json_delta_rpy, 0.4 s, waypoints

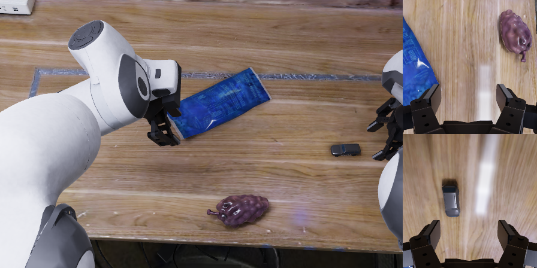R 515 -368 119, -2 35 -94, -100 -5 0, 64. L 491 94 206, -1 -40 -92, -100 -3 2, 62. Camera -17 18 1144, 46 2 -89, 4 -100 0

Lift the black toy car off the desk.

{"right": {"position": {"x": 37.8, "y": -18.1, "z": -37.3}, "rotation": {"roll": 4.5, "pitch": 0.6, "yaw": 2.0}}, "left": {"position": {"x": -11.6, "y": 1.9, "z": 1.7}, "rotation": {"roll": -1.2, "pitch": -1.1, "yaw": -1.3}, "grip": 0.73}}
